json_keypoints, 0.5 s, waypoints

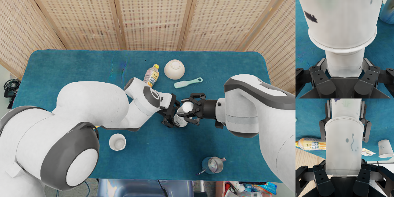R 477 -152 159, 24 78 -58, -96 29 -1, 50. L 470 -163 19, -23 -73 -64, -95 30 0, 72. Camera 214 -22 867, 39 3 -92, 4 -100 -1
{"right": {"points": [447.4, -245.0, 228.9, 510.3, -162.2, 159.5, 442.9, -141.7, 158.6]}, "left": {"points": [498.5, -75.5, 95.7, 426.8, -149.1, 18.6, 514.1, -177.0, 18.6]}}

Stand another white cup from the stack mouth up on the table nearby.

{"right": {"points": [442.5, -248.1, 245.0, 505.4, -167.3, 173.1, 438.1, -145.7, 173.3]}, "left": {"points": [498.5, -75.5, 95.7, 426.7, -149.1, 18.6, 514.2, -177.1, 18.6]}}
